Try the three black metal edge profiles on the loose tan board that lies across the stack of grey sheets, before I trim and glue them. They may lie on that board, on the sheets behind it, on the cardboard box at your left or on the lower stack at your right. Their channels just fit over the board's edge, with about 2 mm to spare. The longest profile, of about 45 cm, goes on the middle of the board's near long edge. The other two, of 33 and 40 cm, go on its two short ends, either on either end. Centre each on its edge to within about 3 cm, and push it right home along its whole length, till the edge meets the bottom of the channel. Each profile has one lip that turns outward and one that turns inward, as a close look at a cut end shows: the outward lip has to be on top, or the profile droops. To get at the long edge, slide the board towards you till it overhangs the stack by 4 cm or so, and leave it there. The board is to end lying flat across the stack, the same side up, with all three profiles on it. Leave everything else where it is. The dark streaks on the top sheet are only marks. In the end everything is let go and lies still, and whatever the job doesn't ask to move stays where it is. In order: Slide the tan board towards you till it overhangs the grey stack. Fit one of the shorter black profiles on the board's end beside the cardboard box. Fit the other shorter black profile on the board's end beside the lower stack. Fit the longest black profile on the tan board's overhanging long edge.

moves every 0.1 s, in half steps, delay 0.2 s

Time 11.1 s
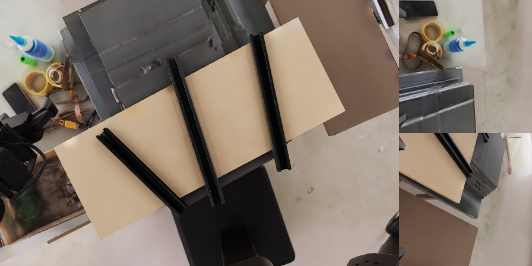C592 R619677283439557555567499574107e627687188 L394688269481577561594496534107e396626155

L573572492475490492500e520522553
L564560488477492493500e519520543
L556552486479494494500e518518536
L546540489485494495500e514516530
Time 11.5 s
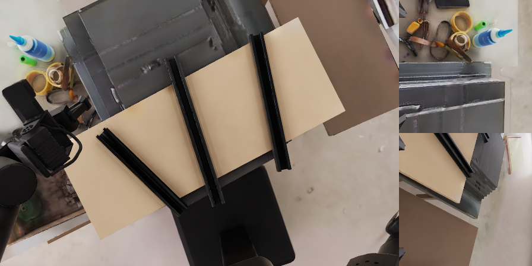C592 R619677283439557555567499574107e627687188 L408703268481588544590498543107e400630166

L533528492488496496500e510512521
L521518495494498499500e507508513
L512506499e504502506
L505502498
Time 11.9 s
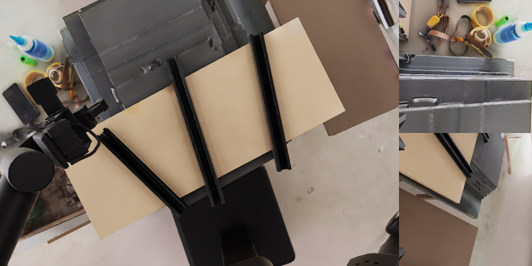C592 R619677283439557555567499574107e627687188 L416710266482592534589500546107e402633171

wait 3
R496500503e499500502
R485504512500498504500e496500507
R469508529501496507500e491502518
R453512544501496512500e488502528
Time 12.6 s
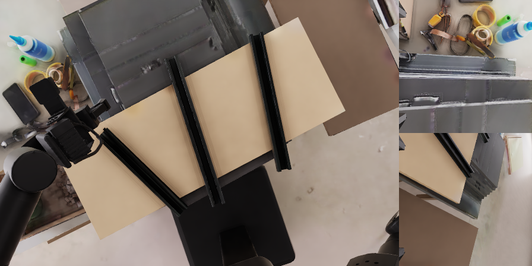C592 R619677283439557555567499575107e627687188 L417710265482593534588500547107e402633172

R434512554502494514500e485502535
R417514561500492518500e480500544
R402514569499490520500e477498551
R387514573497490519500e474494556
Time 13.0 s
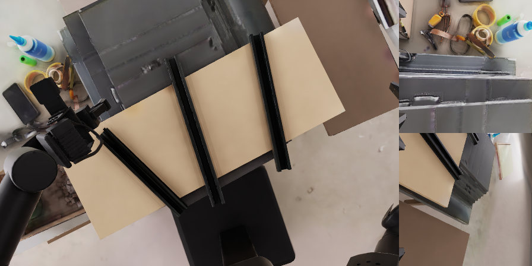C592 R608680293432551553564504577107e624688194 L417710266482593534589500546107e402633172

R375514574495492518500e471492562
R364516570492492516500e468488564
R355518566488492514500e466482568
R351518559487492512500e465476570
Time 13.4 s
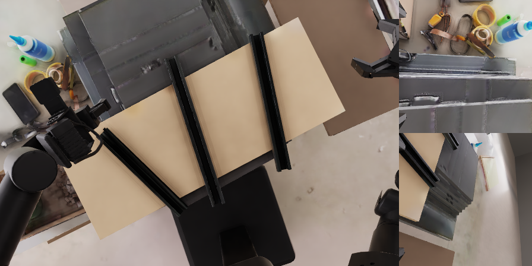C592 R585683307423542548559515580107e619687204 L417710266482593534589500546107e402633172

R353520551486494506500e463472569
R358524542484496501500e462466566
R365528533484498496500e463460564
R379534526482500491500e465456561
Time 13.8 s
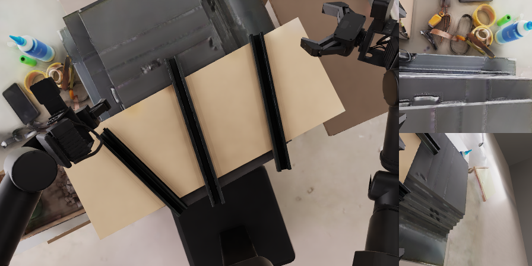C592 R555688318419541542554527580107e612682217 L417710266482593534589500546107e402633172

R398538520481502484500e465450561
R419540518483504480500e468446555
R443542516485508477500e470444550
R465544516486510470500e473444545
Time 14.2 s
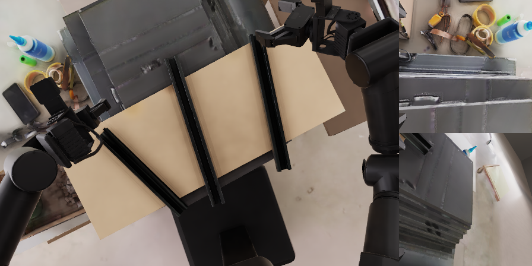C592 R532696323423552537558533575107e605674229 L417710266482593534589500546107e402633172

R487542516488512467500e473442540
R506534519489514468500e478442536
R524530519492516467500e481446529
R543522522495518466500e486448524
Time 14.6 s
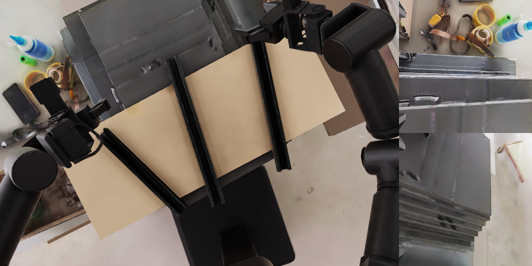C592 R526706326438570536570528566107e599663237 L417710266482593534589500546107e402633172

R552514522496518469500e488452519
R558508523498518472500e492456516
R559502521499516475500e494460512
R555498519500514478500e495466511
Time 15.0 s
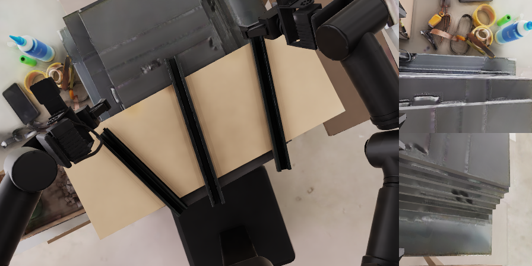C592 R534711329459583539582514556107e596654242 L417710266482593534589500546107e402633172

R548494515500512482500e494472508
R537494512500510487500e496480504
R525496508500506491500e498486504
R512498504e499494502
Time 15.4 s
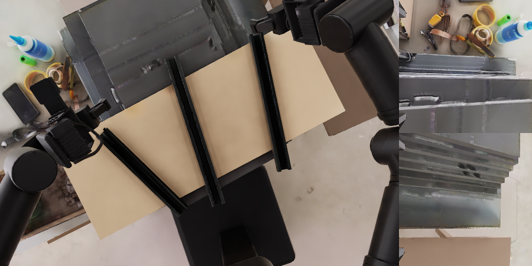C592 R543711332475588541588502548107e595648244 L417710266482593534589500546107e402633172

hold
hold
hold
hold
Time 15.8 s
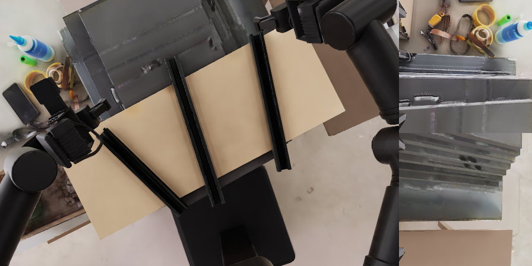C592 R546710333478588542589500546107e595646244 L417710266482593534589500546107e402633172

R500504500500500500467 L500506500500500500465
R500508500500500500467 L500510500500500500465
R500516500500500500460 L500520500498500499460
R498522499500500500460 L498526499500500500460
R499526497500500500460 L496528498500500500460
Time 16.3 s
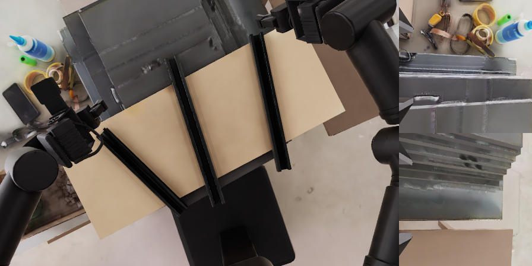C592 R546711333479588542589500546076e595647244 L417711266483593533589500546075e403633172

R499526497499500502460 L499528497500500500460
R499526497499500502460 L498528499500500500460
R501526498500500500470 L499530497500500500472
R500528496498498499486 L498532495500500500488
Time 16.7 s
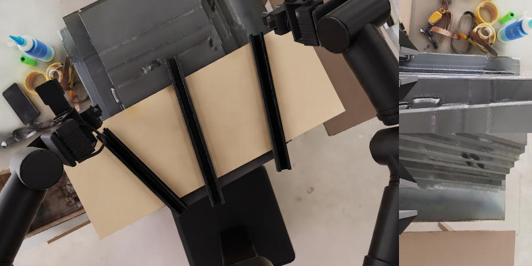C592 R546716333478588542589500546021e595649244 L417716266483593534589500546020e403635173

R500530496 L499532493
R500530496 L501532494
R501530494 L503534495
R501530494 L504532493
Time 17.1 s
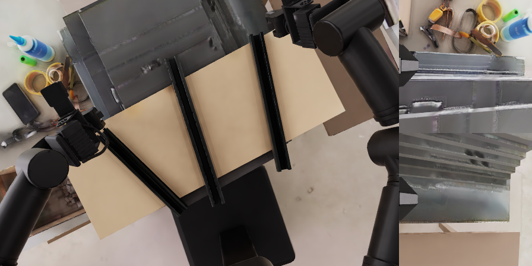C592 R546721333478588542589500546000e595651243 L417721265483592534589499546000e403637173

R501528494 L502528492
R503522490 L504518488
R504516488 L506510483
R507508486 L507504477
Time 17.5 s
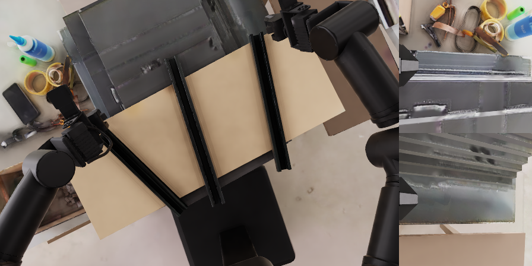C592 R546726332478588541589500546000e595653243 L418727264483593534589499546000e403639173

R508502484 L507504472
R506500488 L505504480
R508502484 L510506476496500500500
R509504478 L514508469
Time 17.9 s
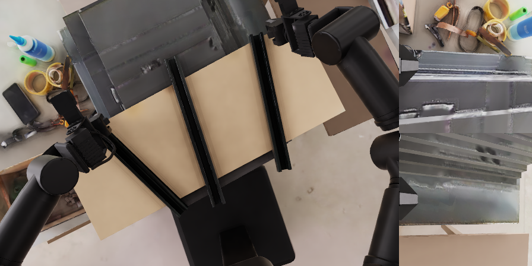C592 R548727329478588542589500547000e598654241 L420727261483592535589499546000e402640170

R513506475 L515508465498498499500
R514506473 L515510465
R514508471 L515512465
R514508471 L514510467
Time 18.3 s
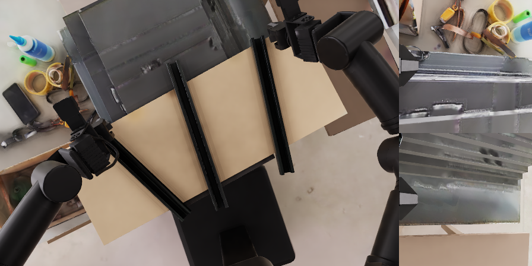C592 R549726326478588542589500546000e603655239 L422726257481592534588500548000e400640167

R511510479 L508510475
R510510480498498499500 L507510477
R508508479 L508510475
R509508478 L509510473
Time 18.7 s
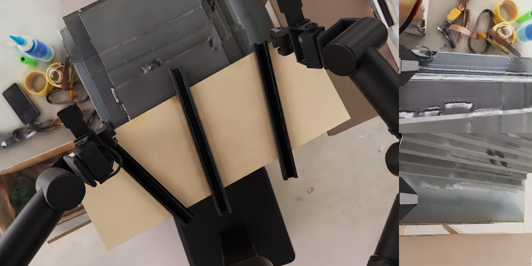C592 R551726323477588542588500547000e607656237 L424726253482592535588500548000e399640164

R511508479 L508512475
R510508480 L507512477
R509508482498498499500 L507510477
R508508484 L507510477496498498500
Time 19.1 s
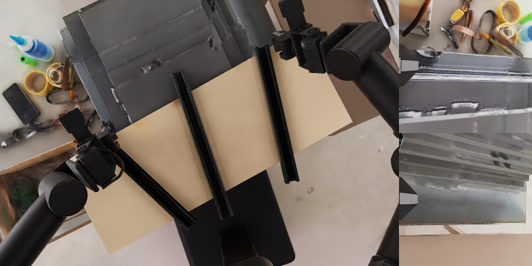C592 R552726320477588542588500547000e610656236 L425726250482592535588500548000e398640163

R508508484 L506512479
R505508485 L506512479
R505508485 L505510480
R507508486 L505510480
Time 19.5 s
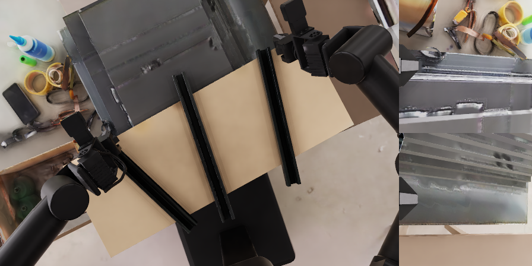C592 R553726318477588542588500548000e612656234 L426726248482592535587499549000e398641161

R507508486 L505512480
R507510486 L505512480
R507510486 L505512482
R507508486 L505512480
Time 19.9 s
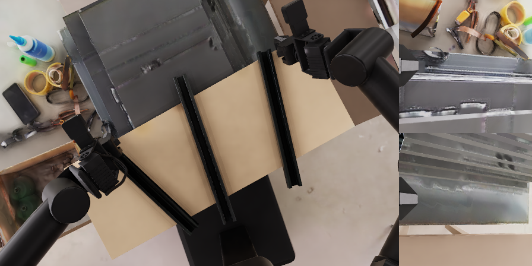C592 R553726317477588542588500548000e614656234 L427726247482592535587499549000e397641160

R505508485 L505510480
R505508485498498499500 L505510480
R507508486 L505512480
R507508486 L505512480
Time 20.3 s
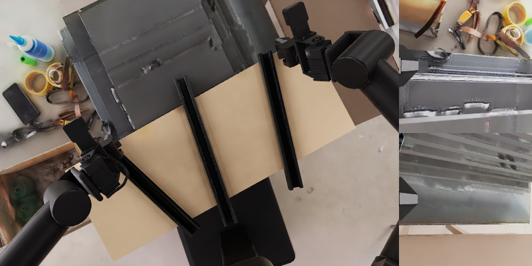C592 R554726315477588542588500548000e615656233 L428726245482592534587499549000e397641159

R505508489 L504512484
R503508490 L502512487
R502508492 L501510489
R502508492 L501510489
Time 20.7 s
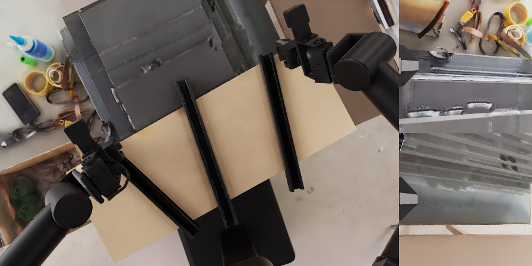C592 R554726314476587542588500548000e616656232 L428726244482592534587499549000e397641158

R504508493 L501510489
R504508493 L501510489
R503508495 L500508491
R503506495 L502508492
R501506494 L502508492
R503506495 L502506492
R500502500 L498502499
R495498506 L495498506
R491480513498500499514 L490480515500500500514
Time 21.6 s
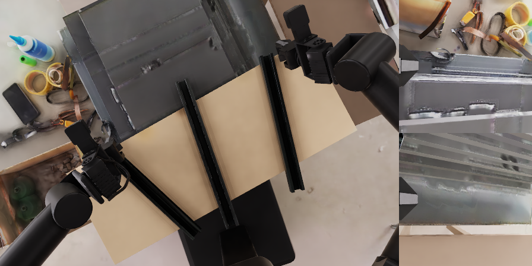C592 R555727314477588542588500548000e616656232 L428727243482592534588499548000e397641158

R487464521500500500508 L489462521502500501506
R490430520504500502540 L491430522504498502512
R493410514504500502540 L493408519504498502507
R495412513505500503540 L495410518506500501507
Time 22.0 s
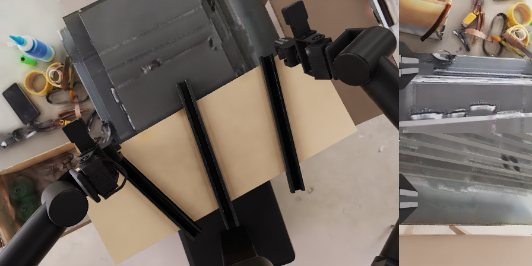C592 R554724315478589539587500549012e614654234 L427724243483594531588501548007e397640158

R495426511505500503532 L494424517506500501500
R496456507504500502520 L494454512
R495476509504500502510 L495476513506498501500
R496490507 L497488510
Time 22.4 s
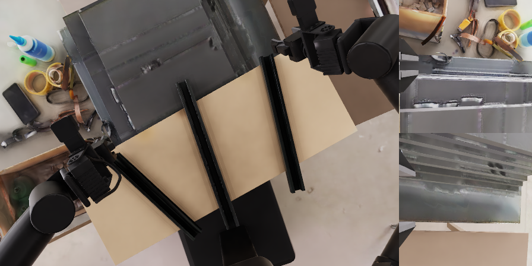C592 R554711315477589540587500549061e615650235 L427711244482593531588501548013e396635157

R497490505 L495490509
R497490505 L494490508
R497490505 L495490509
R497494505 L496492507
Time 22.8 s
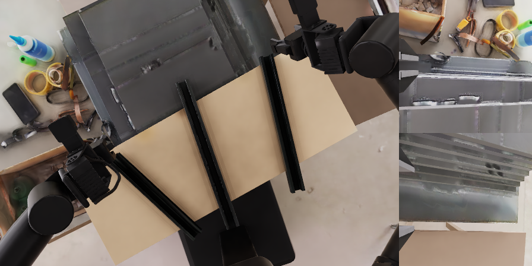C592 R554710316477588541587500549067e615650235 L427710244482593532588500548013e396635157

R498496504 L497494505
L498496504
hold
hold
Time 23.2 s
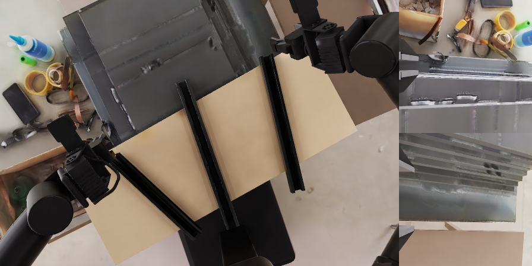C592 R553709316477588541587500549067e615649235 L427709245482593533588500548013e396635156

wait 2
R495496497e500498500
R484486492507500499500e509492496
R472478479512500499500e522486488
R468478457511502501500e533478483
R471484434508508502500e541474476
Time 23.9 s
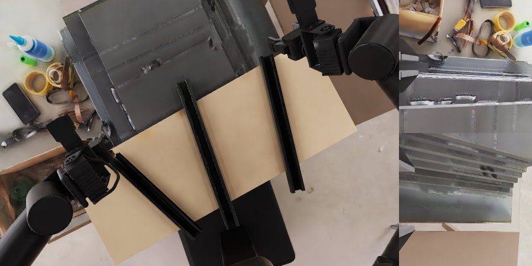C592 R551707315476587544588499548067e616648234 L427709245482593533587500549013e396634156

R482496406500512500500e547474470
R497512382490516497500e547476465
R514524370484522496500e546478463
R526532363479524494500e543480463
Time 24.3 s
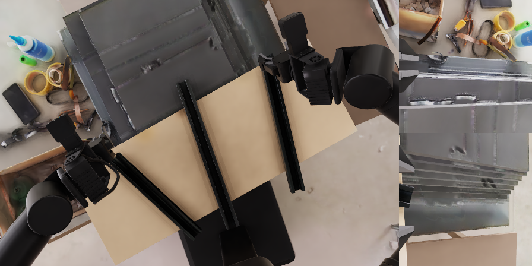C592 R545704301479585548591499541067e624644230 L427709245482593533587500549013e396634156

R534532370475522492500e537484467
R532526393477516493500e527490473
R523516433485510495500e515494483
R512508472493504496500e506498492
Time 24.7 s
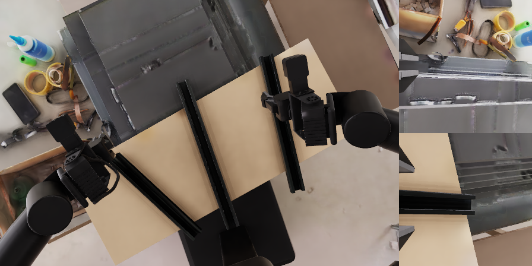C592 R549709275489592538597501526067e631640223 L427709245482593533587500549013e396634156

R505502494
hold
R504502497
R504502497
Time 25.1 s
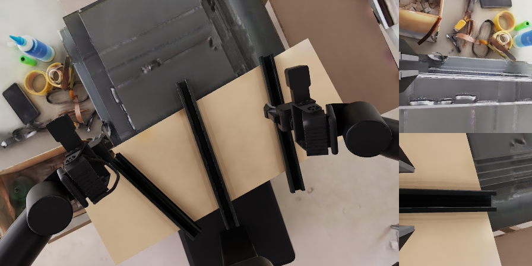C592 R551710269492594534597501523067e633640222 L427709245482593533587500549013e396634156

hold
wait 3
R500508500
R500514500
R500522500
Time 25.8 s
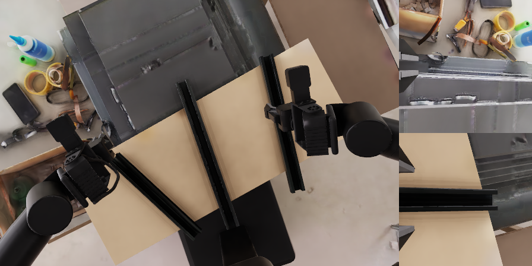C592 R552711269492594533597500523067e633640222 L427709245482593533587500549013e396634156

R500528500
R498522499
R498522499
R497526501
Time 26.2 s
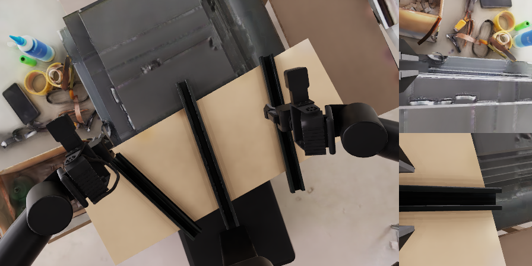C592 R552715269492594533597500523067e633641222 L427709245482593533587500549013e396634156

R500522500
R498520499
R497520501
R497518501
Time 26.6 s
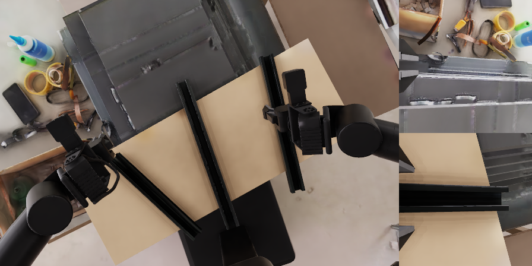C592 R552719269492594533597500523067e632642222 L427709245482593533587500549013e396634156

R497512501
R497506501
hold
R499500502502500501460
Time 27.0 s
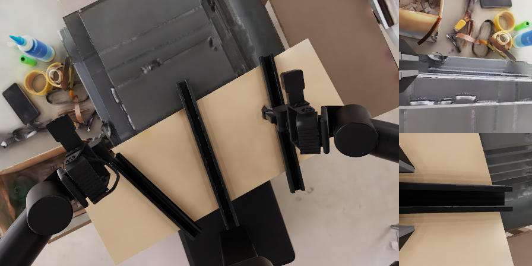C592 R552721269492594533597500523067e632643222 L427709245482593533587500549013e396634156

R499500502502500501460
R498500499500500500460
R498500499500500500462
R500500500500500500463
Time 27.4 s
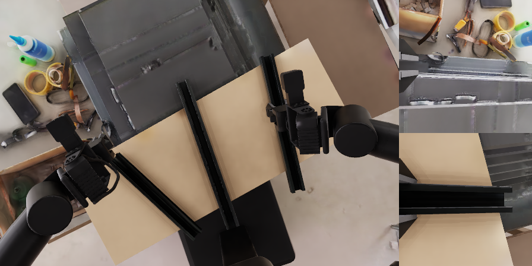C592 R552722269492594534597500523037e632643222 L427709245482593533587500549013e396634156

R500500500500500500463
R500500500500500500463
R500496500
R500492500
R500470500
R499448502
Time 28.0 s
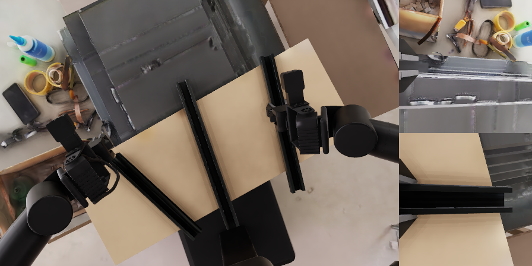C592 R552721269492594533597500523037e632643222 L427709245482593533587500549013e396634156

R499418506
R499400506
R499388511
R497388510
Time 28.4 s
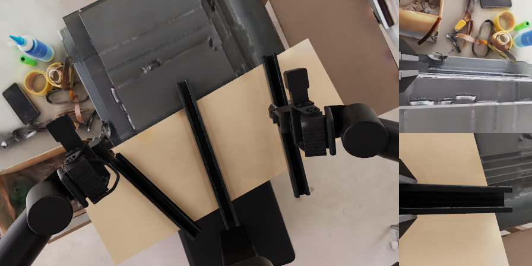C592 R552711268493595532597500523037e633640222 L427709245482593533587500549013e396634156

R497410510
R498430508
R502462505
R501484507
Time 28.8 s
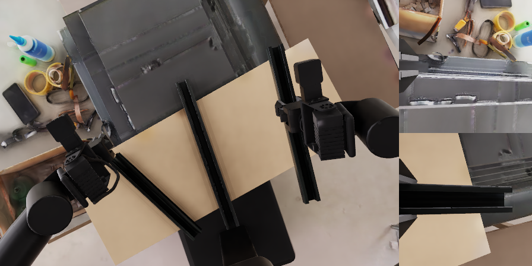C592 R552693268492594532597500523037e634635221 L427709245482593533587500549013e396634156

R502496505
R503496504
R501496503
R501496503
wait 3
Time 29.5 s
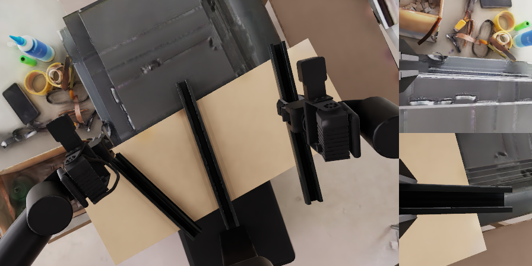C592 R552689269492594533597500523037e634634221 L427709245482593533587500549013e396634156

hold
R499502502e499500502
R495504502504496497490e495500506
R486510502508488493490e489500512
R475512501512482490490e483502521
R467516499516476490490e477502524
R460518500520470488490e473500527
